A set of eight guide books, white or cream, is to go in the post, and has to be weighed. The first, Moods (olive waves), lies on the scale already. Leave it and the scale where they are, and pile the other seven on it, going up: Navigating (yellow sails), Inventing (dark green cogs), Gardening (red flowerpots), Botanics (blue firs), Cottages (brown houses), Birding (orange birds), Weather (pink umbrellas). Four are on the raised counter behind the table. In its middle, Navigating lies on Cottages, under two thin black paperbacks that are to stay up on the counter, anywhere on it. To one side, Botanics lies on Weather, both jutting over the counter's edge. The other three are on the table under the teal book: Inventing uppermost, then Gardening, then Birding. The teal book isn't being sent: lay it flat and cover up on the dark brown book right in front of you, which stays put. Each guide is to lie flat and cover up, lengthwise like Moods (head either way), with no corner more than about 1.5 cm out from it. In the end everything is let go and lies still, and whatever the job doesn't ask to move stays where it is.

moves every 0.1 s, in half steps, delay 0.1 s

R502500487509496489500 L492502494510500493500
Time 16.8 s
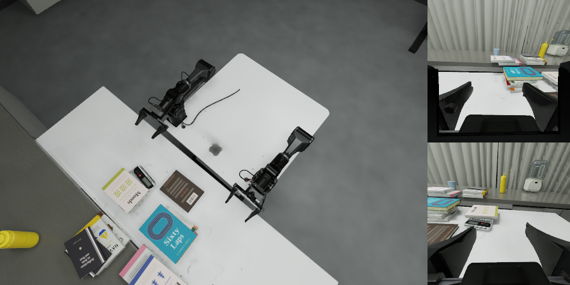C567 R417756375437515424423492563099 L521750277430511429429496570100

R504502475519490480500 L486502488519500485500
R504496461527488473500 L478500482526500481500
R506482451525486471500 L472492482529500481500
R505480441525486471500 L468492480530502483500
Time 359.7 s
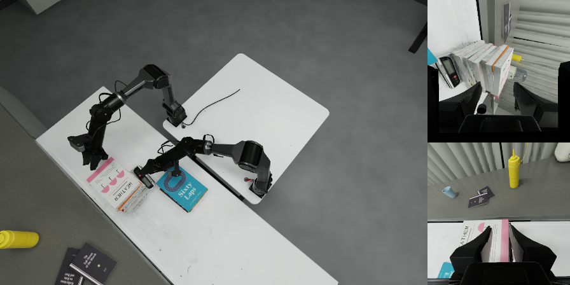C567 R377723324464558427419519555039 L430739315414533461479408468066

R500526576501478513515 L560500461499496501508
R505528577501476510523 L557504458500496500513
R508530574501474510516 L556506457500496500509
R512528546500478500508 L537506469500498500505
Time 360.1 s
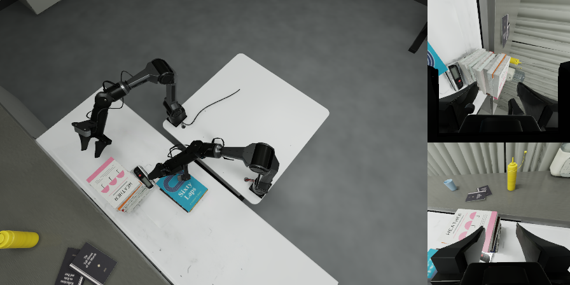C567 R374724338463553424412507547068 L440738309415532459480407468081

R514526539499478499516 L534510475500498500510
R516526535496480496516 L531512477500500497509
R517526536496478496508 L532514476500500497505
R519522521495482491500 L522514483
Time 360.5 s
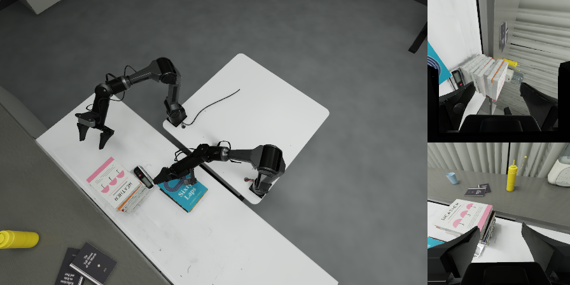C567 R373724347464551422409498541084 L445737306414532459481407468090

R521520514493482490515 L519516485500498497509
R522520509492484488515 L518516487500498497509
R524520508492482488508 L516516485500498497505
R524518505492484486500 L515516486
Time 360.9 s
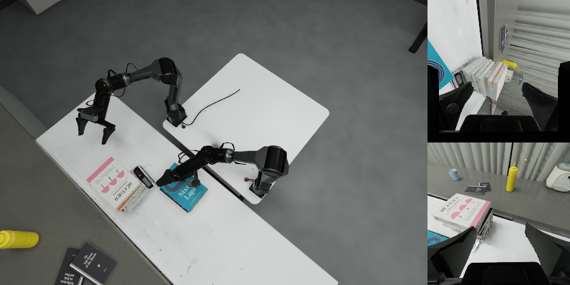C567 R373725352465550421407493537098 L448737304414531459482407468098

R524516502491484484500 L513518488
R524516502491484484500 L513518488
R525516501488484484500 L513518488
R526516498488484484500 L512518489
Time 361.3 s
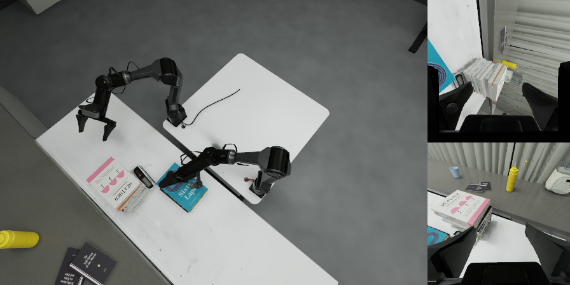C567 R373725355465549420407490534098 L451737303414531459482407468098

R526516490488486481500 L506518492
R525514485490486480500 L502518493
R525514483488488478500 L500516494
R525514483488488478500 L500518494
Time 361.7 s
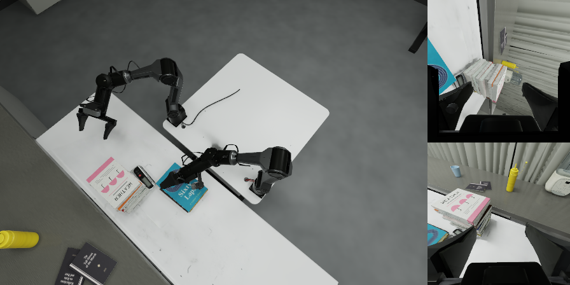C567 R373725356465549420406489533098 L451737302414531459482407468098

R525514483488488478500 L500518494
R525514483488488478500 L499516496
R520514484491490481500 L499512499
R516512488492492486500 L499510499
R510508493496494490500 L499508501
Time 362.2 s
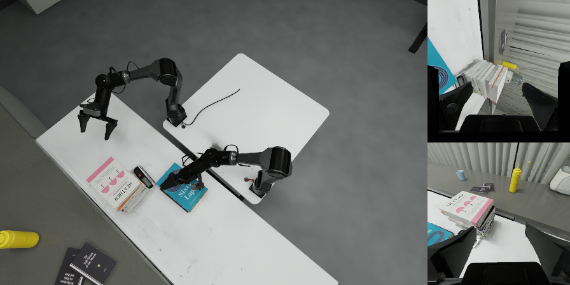C567 R375726355471547417405496531098 L451738302415532458481407467098

R507504496497496494500 L500506500
R503502497
hold
hold
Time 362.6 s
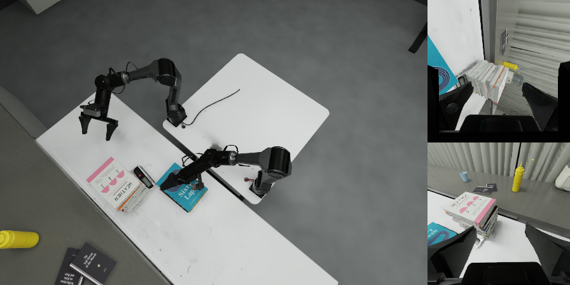C567 R375726354474547416404499529098 L451739302415532458481407468098

hold
hold
hold
hold
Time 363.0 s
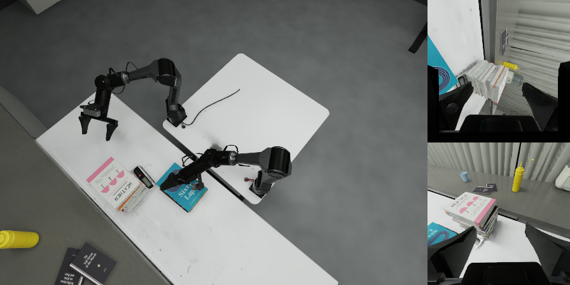C567 R375726354474547416404499529098 L451739302415532458481407468098

hold
hold
hold
hold
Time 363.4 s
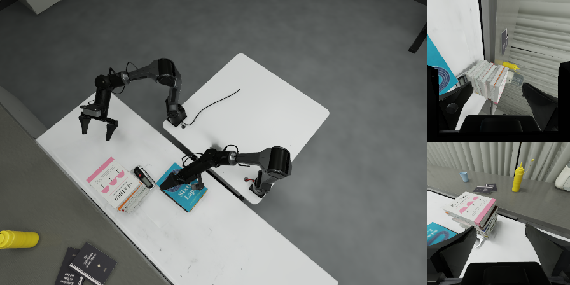C567 R375726354474547416404499529098 L451739302415532458481407468098

hold
hold
hold
hold
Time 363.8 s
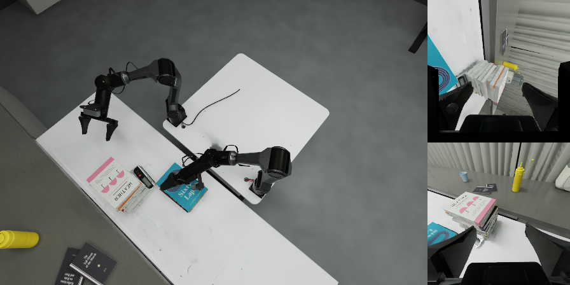C567 R375726354474547416404499529098 L451739302415532458481407468098

done
